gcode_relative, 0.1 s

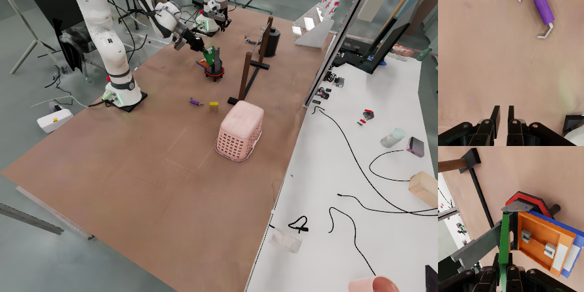R 267 -61 172, 73 27 -63, -68 21 -71, 12. L 233 276 172, 0 27 -96, -100 0 0, 14. Camera 861 -1149 871, -22 54 -81, 89 44 6

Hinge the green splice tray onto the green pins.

T1 G91 G1 X1.5 Y-0.7 Z-2.0 A0.0 B0.0 C0.0 S0.0
T2 G91 G1 X0.0 Y0.0 Z0.0 A0.0 B0.0 C0.0 S14.0
